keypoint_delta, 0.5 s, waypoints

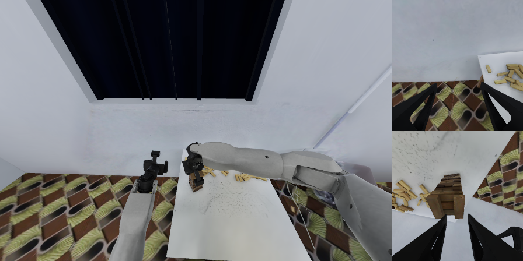R -21 576 361, -6 98 18, -94 0 -33, 42. L -237 582 430, -7 46 89, 99 15 0, 89. Base. Camera 769, 0 61 79, 100 0 0

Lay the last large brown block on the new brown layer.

R550470543557504412470504476 L500500500500500500500500500
